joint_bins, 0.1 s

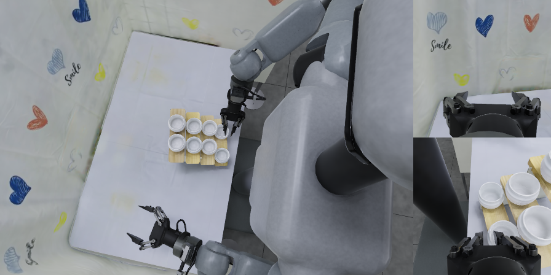R joints 64 -20 -144 129 5 -14 -44, 153 -157 84, -1 56 -83, 100 1 0, 22. L joints 99 -73 -33 -129 -10 18 1, 408 209 214, 94 -15 -30, -16 -99 -2, 89. Camera 198 60 1029, 4 -19 -98, -98 -19 0

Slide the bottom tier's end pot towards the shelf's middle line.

128 128 128 128 128 128 128 77 128 128 128 128 128 128 128 255
